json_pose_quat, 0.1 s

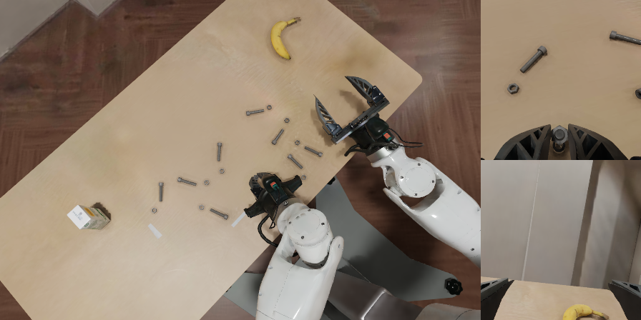R 504 -234 182, 99 -9 11, -10 -98 16, 79. L 492 14 59, 70 -14 -70, -19 -98 0, 12. Camera 409 138 892, 17 -15 -97, -69 -73 -1
{"right": {"position": [0.504, -0.234, 0.182], "rotation": [0.094, 0.668, 0.026, 0.738], "gripper": 0.079}, "left": {"position": [0.492, 0.014, 0.059], "rotation": [0.038, 0.919, -0.089, 0.383], "gripper": 0.012}}

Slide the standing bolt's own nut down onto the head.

{"left": {"position": [0.493, 0.016, 0.051], "rotation": [0.027, 0.949, -0.094, 0.299], "gripper": 0.006}}
